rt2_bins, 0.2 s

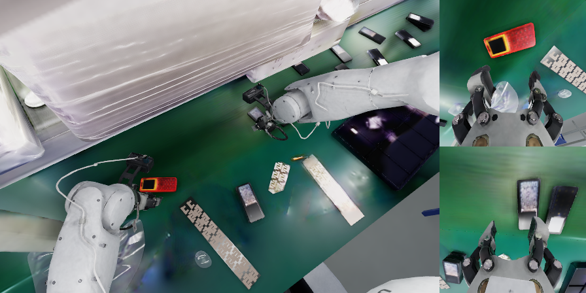R 562 -245 54, 37 3 -93, 10 -100 0, 71. L 516 232 83, 19 -20 -96, -72 -70 0, 73. Camera 280 119 768, 36 -23 -91, -52 -86 1

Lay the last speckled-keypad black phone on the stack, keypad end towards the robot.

0 137 121 127 129 128 132 101 128 128 128 128 128 128 100
